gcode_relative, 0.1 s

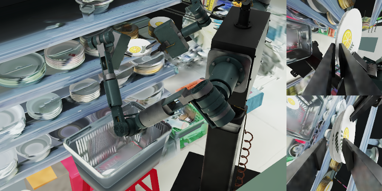R 383 -11 170, 80 14 -59, 58 10 81, 29. L 459 63 170, -13 -80 -59, -17 -57 81, 5. Camera -203 1415 1086, 32 -73 -61, -92 -40 0

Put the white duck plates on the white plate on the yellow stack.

T1 G91 G1 X0.2 Y-0.4 Z0.2 A0.3 B0.0 C-0.3 S0.0
T2 G91 G1 X0.3 Y0.2 Z0.0 A0.0 B0.0 C0.0 S0.0
